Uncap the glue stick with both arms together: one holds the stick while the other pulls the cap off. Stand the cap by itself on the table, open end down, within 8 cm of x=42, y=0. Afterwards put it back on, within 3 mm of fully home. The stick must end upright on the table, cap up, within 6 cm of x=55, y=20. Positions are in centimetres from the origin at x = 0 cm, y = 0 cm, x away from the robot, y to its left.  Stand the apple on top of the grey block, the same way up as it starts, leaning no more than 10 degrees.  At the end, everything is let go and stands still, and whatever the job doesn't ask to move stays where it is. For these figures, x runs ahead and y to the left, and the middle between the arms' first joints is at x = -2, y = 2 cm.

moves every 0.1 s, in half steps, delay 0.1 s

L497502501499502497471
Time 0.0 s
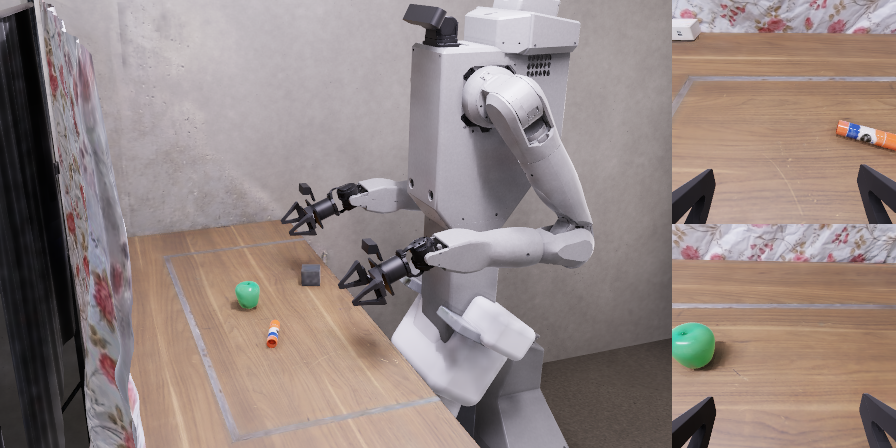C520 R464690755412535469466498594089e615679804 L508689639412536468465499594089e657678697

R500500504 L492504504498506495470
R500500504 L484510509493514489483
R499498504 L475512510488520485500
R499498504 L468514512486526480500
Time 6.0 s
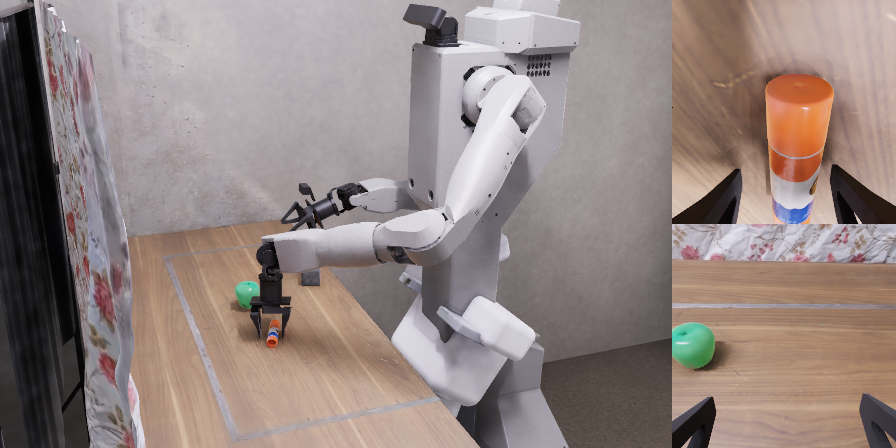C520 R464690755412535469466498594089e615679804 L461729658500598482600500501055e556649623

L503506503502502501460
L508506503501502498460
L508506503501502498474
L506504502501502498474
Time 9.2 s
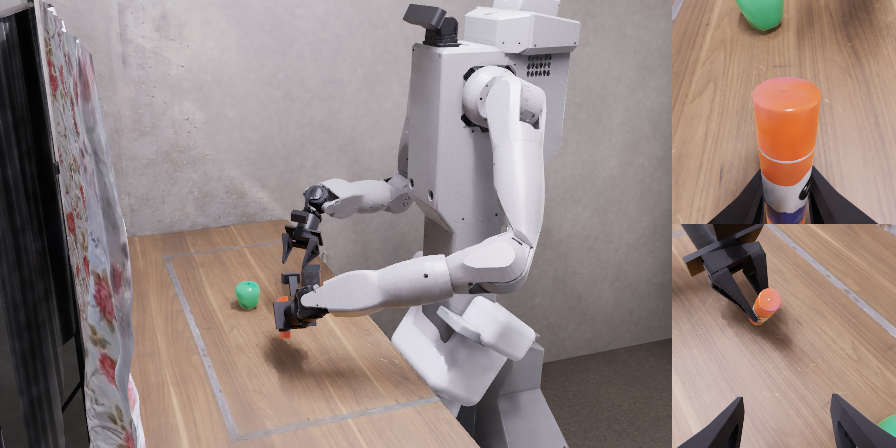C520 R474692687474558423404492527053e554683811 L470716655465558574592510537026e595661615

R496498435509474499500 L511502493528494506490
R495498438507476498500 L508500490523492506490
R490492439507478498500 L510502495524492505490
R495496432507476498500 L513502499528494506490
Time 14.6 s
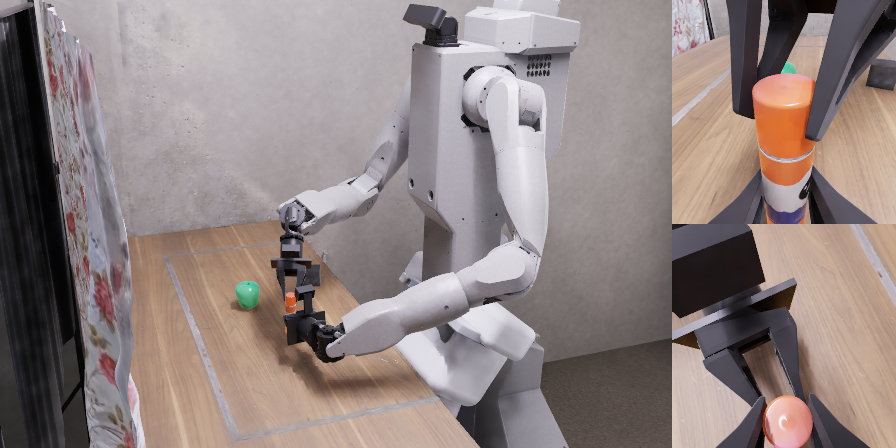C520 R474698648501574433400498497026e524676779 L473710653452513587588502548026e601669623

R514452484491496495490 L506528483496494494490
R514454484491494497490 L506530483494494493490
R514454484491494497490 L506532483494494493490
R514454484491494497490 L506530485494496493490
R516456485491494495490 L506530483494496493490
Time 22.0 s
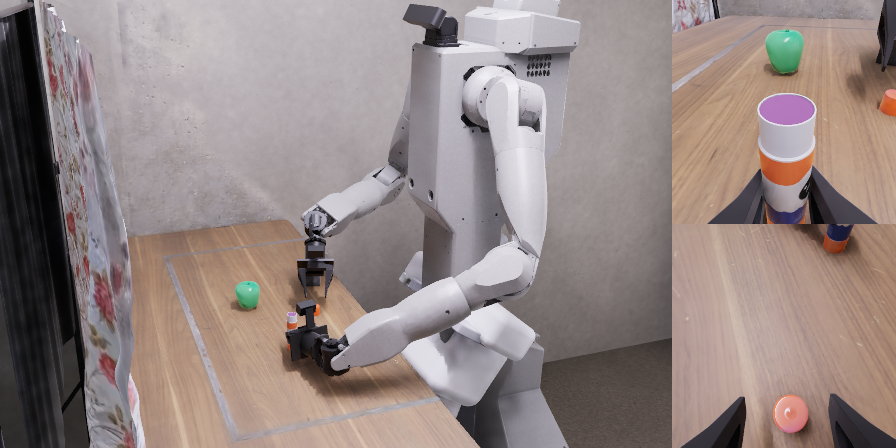C520 R489718694503570429400500496051e548679822 L474720649449517584586500552026e600670625

R500506500
R503512499
R503526499
R501540498
R501548498
R507550494
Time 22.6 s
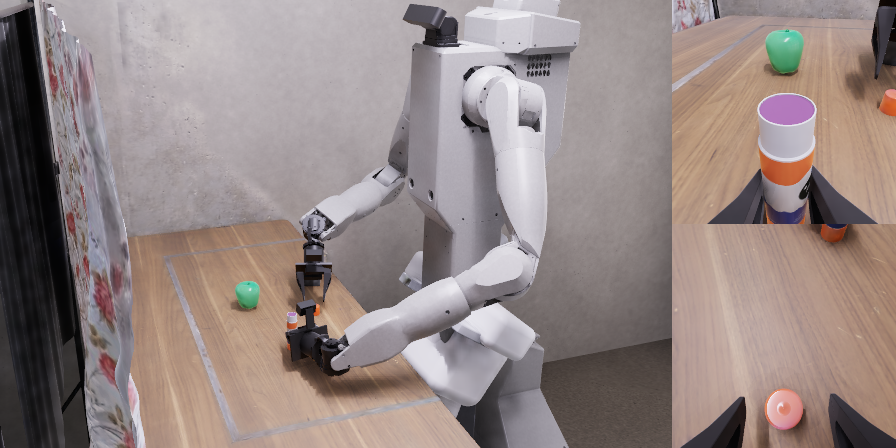C520 R487722695503570429400500496051e549679822 L474720649449517584586500552026e600670625

R509540493
R506530496
R503516497500500500460
R501508498500500500460
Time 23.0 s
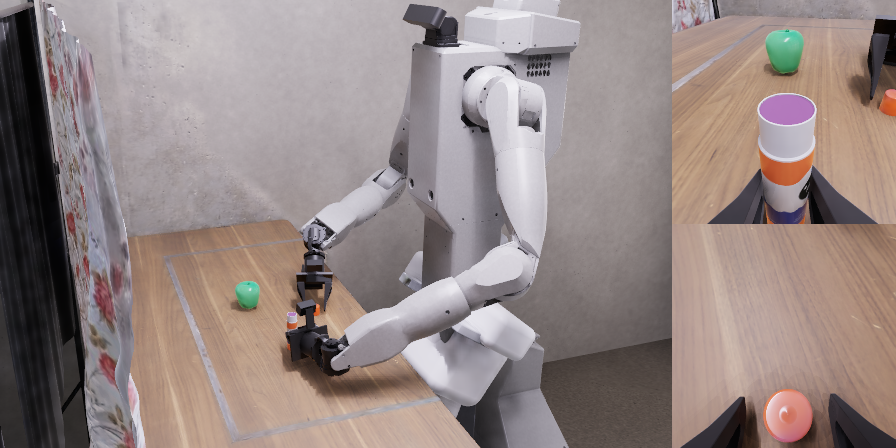C520 R488729694503570429400500496045e550680820 L474720649449517584586500552026e600670625

R503504497500500500462
R503502497500500500474
R503504497500500500474
R503502497500500500474
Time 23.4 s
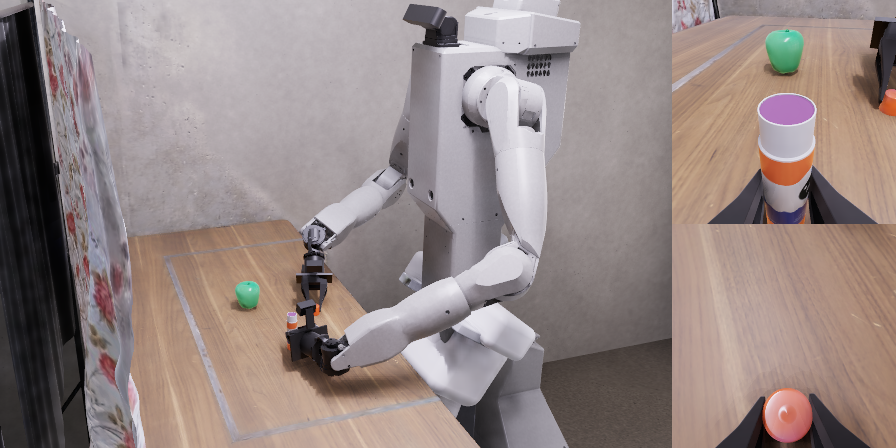C520 R488729694503570429400500496026e550680820 L474720649449517584586500552026e600670625

R503496497
R503488499
R498468489
R494450476
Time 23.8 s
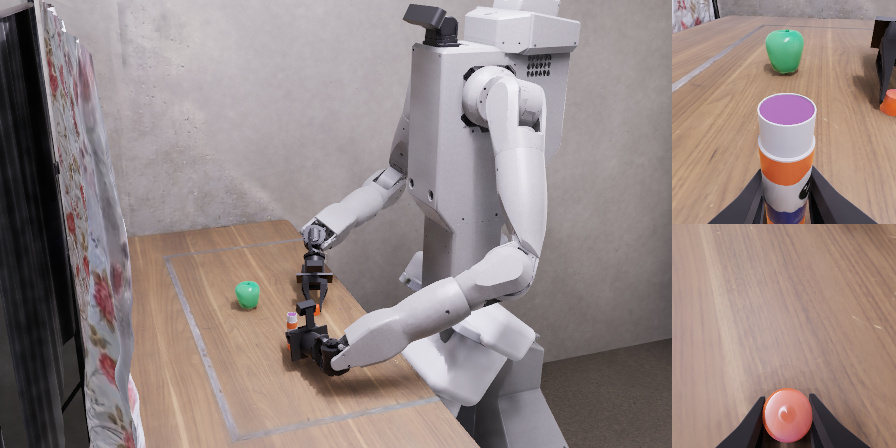C520 R488728694503570429400501496026e549680819 L474720649449517584586500552026e600670625

R485434454
R478420432
R476414414
R474414407
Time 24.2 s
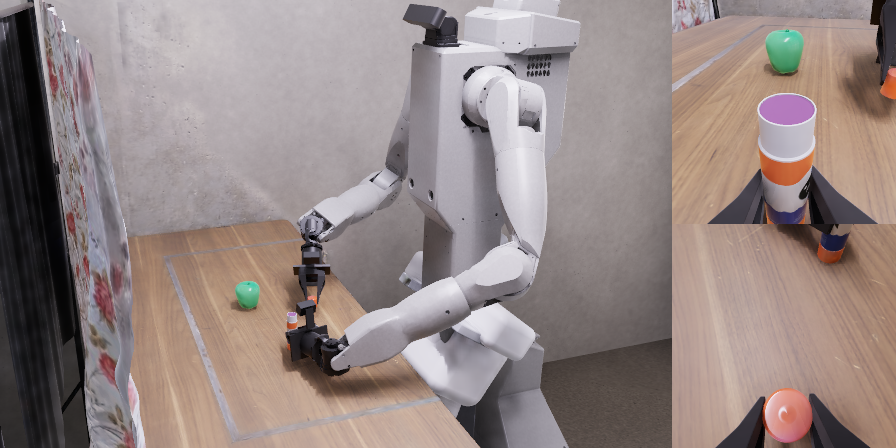C520 R486718685503571430400501497026e544680813 L474720649449517584586500552026e600670625

R473418407
R472420409
R471426411
R474428409
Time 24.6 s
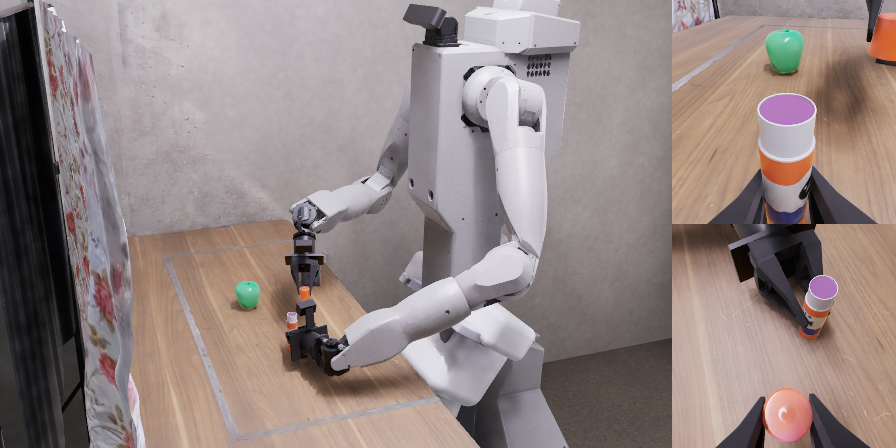C520 R481701666503571429400501496026e534680797 L474720649449517584586500552026e600670625

R476444414
R478460426
R483476447
R488492457e495496449
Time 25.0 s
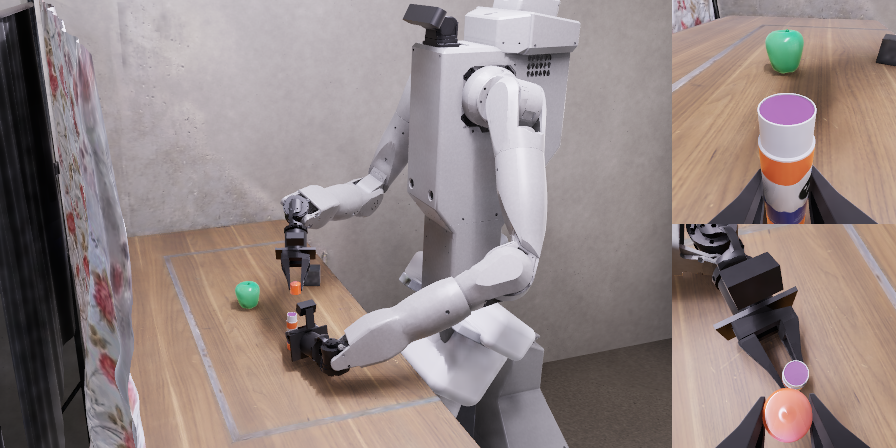C520 R477693653503570429400500496026e528678784 L474720649449517584586500552026e600670625

R490502462e502498454
R495506466
R499508478
R496512488
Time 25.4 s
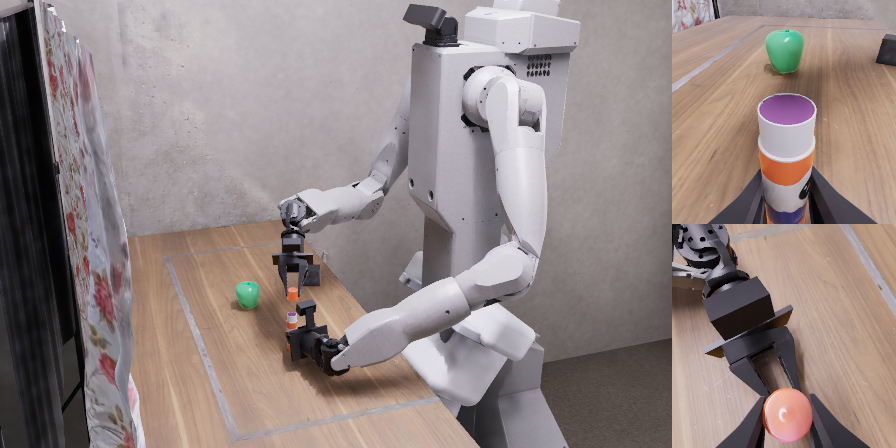C520 R476695647503571429400500496026e528677777 L474720649449517584586500552026e600670625

R496516494
R497516497
R499514497
R500512500
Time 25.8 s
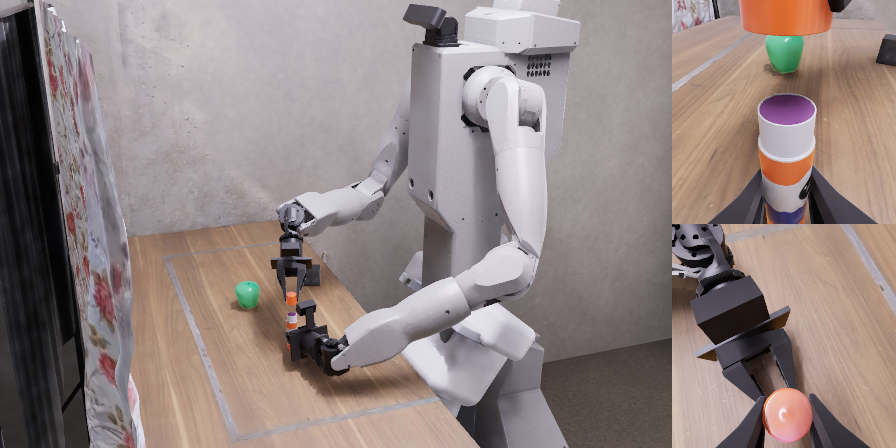C520 R475697645503570429400500496026e528677776 L474720649449517584586500552026e600670625

R500510500
R502510501e514506492
R502510501e514506492
R505506498
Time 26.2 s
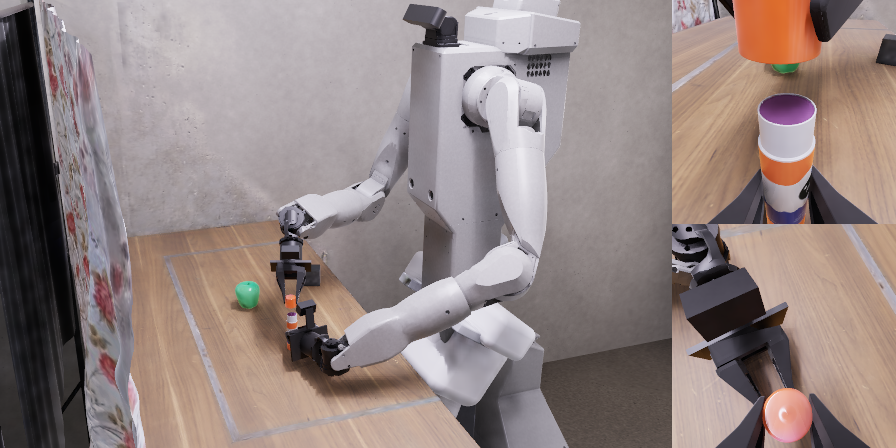C520 R475699645502571429400499496026e529678775 L474720649449517584586500552026e600670625

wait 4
R502502501
R502504501
R501508503
R500514504
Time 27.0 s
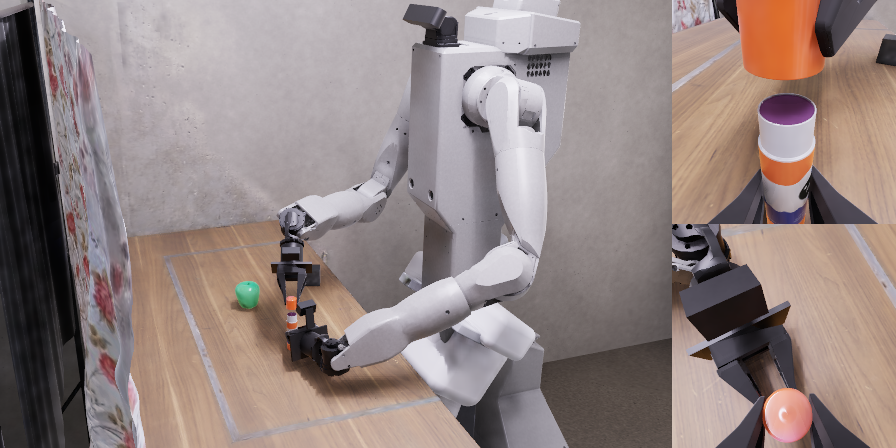C520 R475700645503571429400499496026e531678775 L474720649449517584586500552026e600670625

R500520504
R499522504
R499518504
R499514502
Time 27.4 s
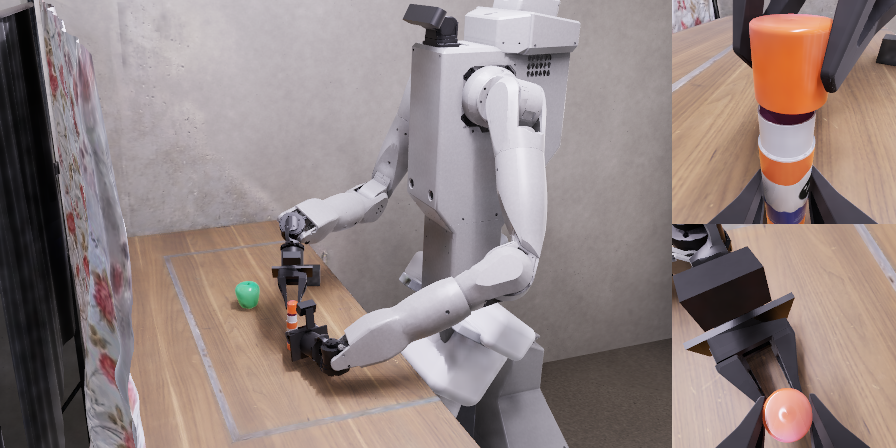C520 R476703646503571429400500495026e532679775 L474720649449518584586500551026e600670625

R500514500e515506493
R502516501e516506491
R504514500
R502510501
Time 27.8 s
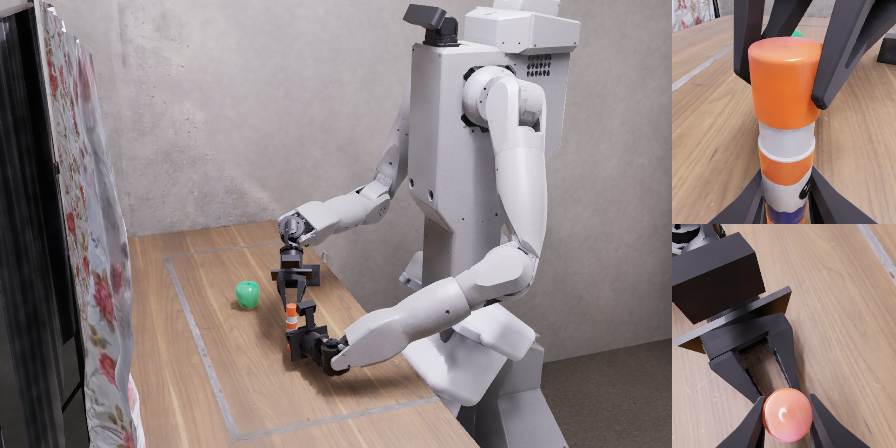C520 R475706646503570429400500496026e533680774 L474720649450518584586500551026e600670625

R498504499
hold
hold
hold
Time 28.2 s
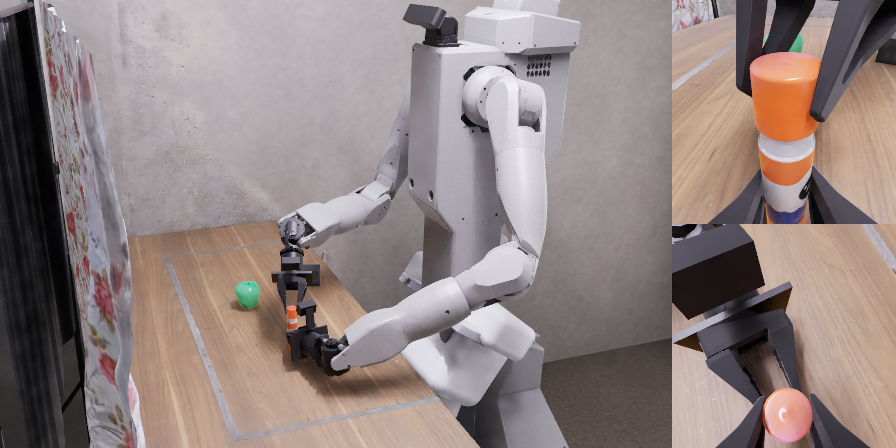C520 R475707646503571429400500496026e534680774 L474720649450518585586500551026e600670625

hold
R500502500
R499506502
R501514503
R502522505
R504532508
R504538508
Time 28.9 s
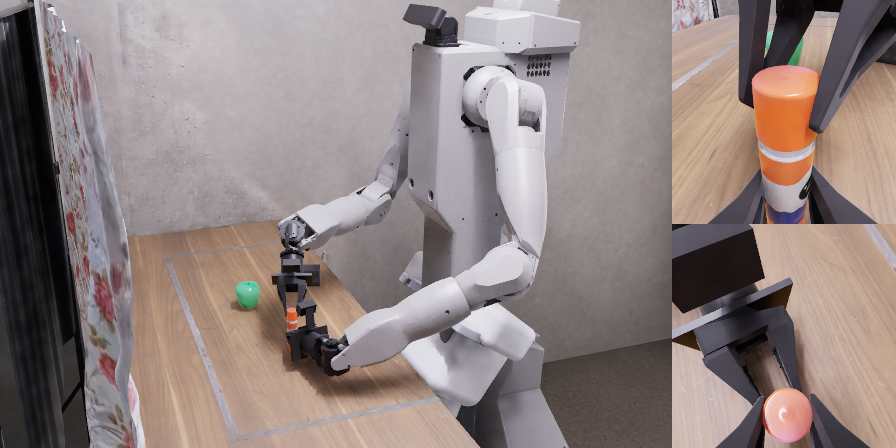C520 R475708646503569428400500495026e534680774 L474720649449518584586500551026e600670625

R502544511
R503552514
R505552515507502498490
R507552515509504499490
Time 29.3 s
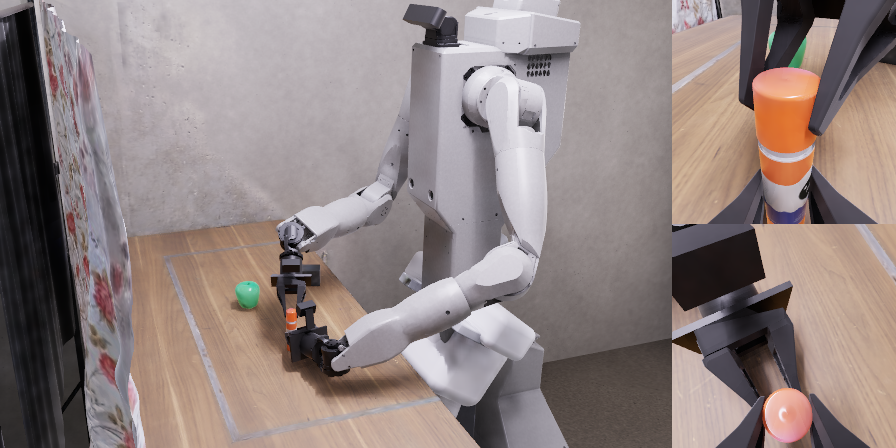C520 R475708645504567426400499494026e535680774 L474720648448518584585500552026e600670625

R509546516509504499490e520508499 L502500505
R507542515509502499490e520508499 L500500504
R508528514509502499490
R507516509509502499490
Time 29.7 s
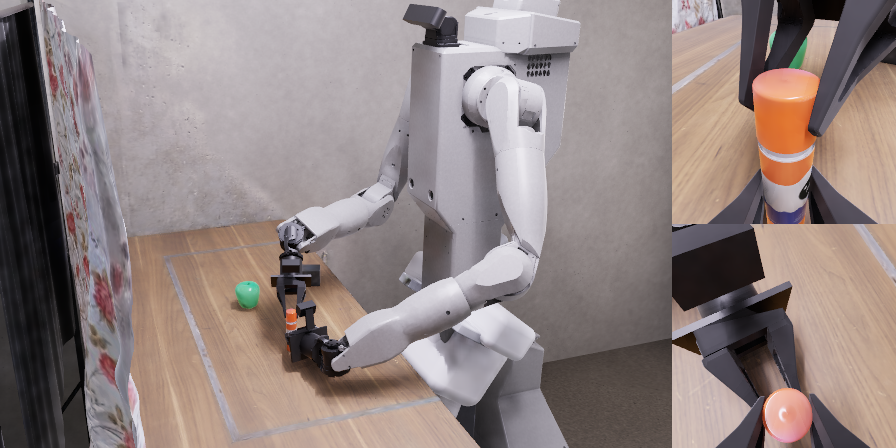C520 R475708645504567426400499494026e536681773 L474720648448518584585500553026e600670625

R504504506509502499490 L503500503
R503494503507502498490
R501490503
R499490502
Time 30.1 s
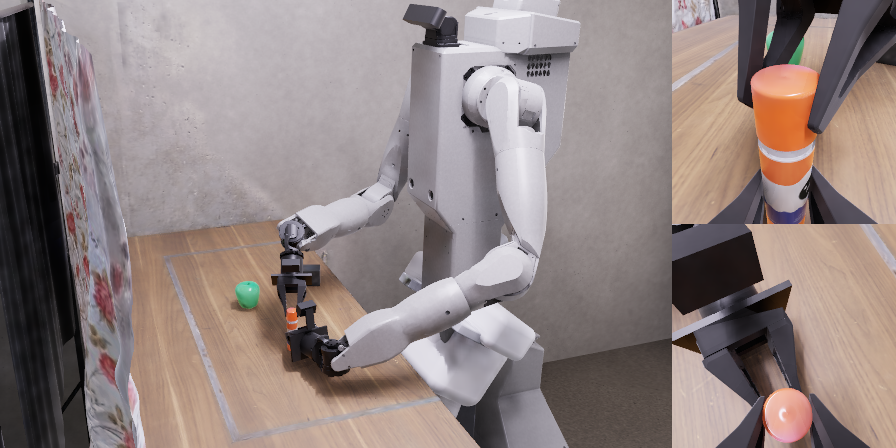C520 R475708645503569428400501496026e536680773 L474720649449517584586500552026e600670625

R499496502 L497500497
L497500497
hold
hold
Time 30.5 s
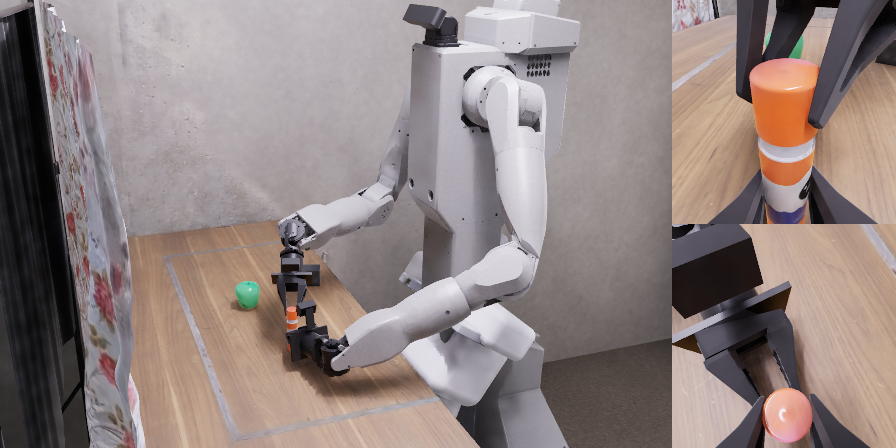C520 R475707646503570429400501496026e536680773 L474720649449518584586500551026e600670625

R502494501
R502488501
R502472501
R500460500
R499444497
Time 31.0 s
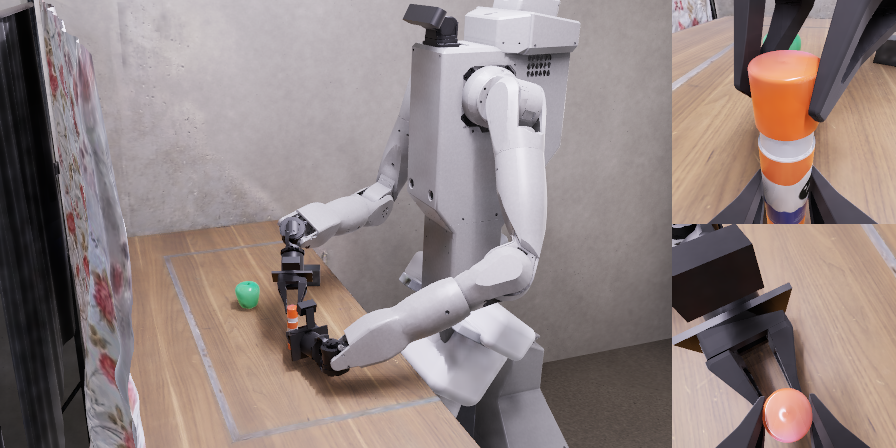C520 R475706646503571430400501497026e535680773 L475719650450517585586500550026e600670625

R498434495 L500504494
R497446497 L500500496
R496466500e502500490
R497490501e512504490
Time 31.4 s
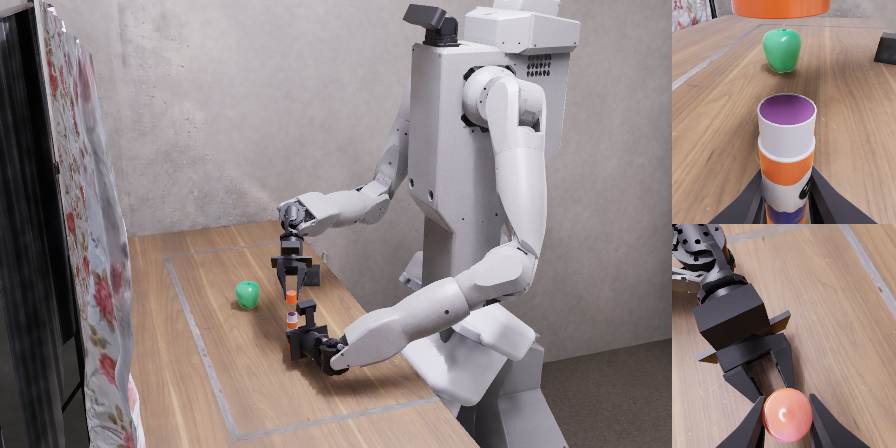C520 R475695646503571429400500496026e533679772 L474720650450518585586500551026e600670625

R500508500
R503516497
R503520499
R500520500
